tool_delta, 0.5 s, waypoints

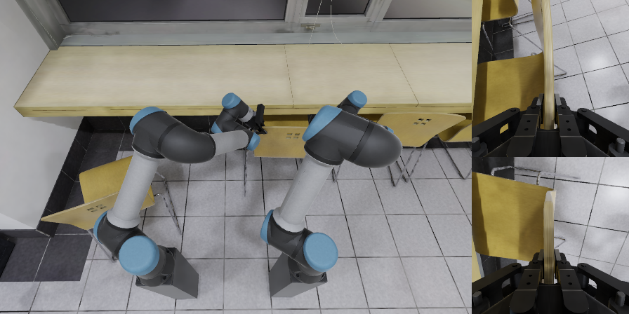R 435 1022 816, -22 96 17, 10 20 -97, 11. L 141 1023 826, 60 80 7, -16 20 -97, 12. Camera 1090, 0 84 54, 100 1 0

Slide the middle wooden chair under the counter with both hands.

R521487499500500500489 L511483511500500500488
